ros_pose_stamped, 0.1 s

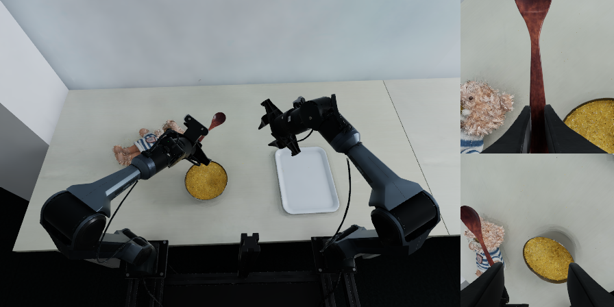R 282 -88 287, 28 37 -89, -75 -50 -44, 49. L 320 133 186, 61 -22 -76, -58 -78 -24, 14. Camera -143 22 931, 49 0 -87, -2 -100 -1
right_pose: {position: {x: 0.2824, y: -0.0878, z: 0.2872}, orientation: {x: -0.865, y: 0.442, z: -0.041, w: 0.234}}
right_gripper: {position: 0.0490}
left_pose: {position: {x: 0.3200, y: 0.1329, z: 0.1859}, orientation: {x: -0.877, y: 0.333, z: -0.346, w: 0.008}}
left_gripper: {position: 0.0136}

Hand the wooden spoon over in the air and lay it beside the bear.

right_pose: {position: {x: 0.2825, y: -0.0877, z: 0.2869}, orientation: {x: -0.865, y: 0.442, z: -0.042, w: 0.234}}
right_gripper: {position: 0.0497}
left_pose: {position: {x: 0.3320, y: 0.1737, z: 0.1862}, orientation: {x: -0.895, y: 0.283, z: -0.344, w: 0.031}}
left_gripper: {position: 0.0000}
